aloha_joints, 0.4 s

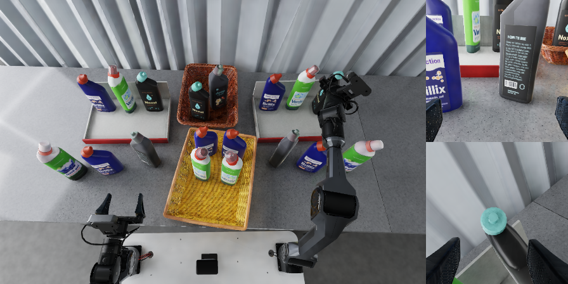R joints -11 109 -99 -44 24 71, 548 -468 249, 84 -43 -32, -54 -74 -41, 57. L joints -4 2 1 -1 11 -2, 185 280 114, 99 -4 -11, -4 -100 2, 100. Camera -4 -8 926, 44 -1 -90, -2 -100 1
[-0.068, 0.029, 0.009, -0.023, 0.192, -0.027, 1.00, -0.194, 1.898, -1.728, -0.770, 0.411, 1.236, 0.57]

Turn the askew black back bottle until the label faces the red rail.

[-0.068, 0.029, 0.009, -0.023, 0.192, -0.027, 1.00, -0.193, 2.024, -1.897, -0.798, 0.471, 1.260, 0.58]
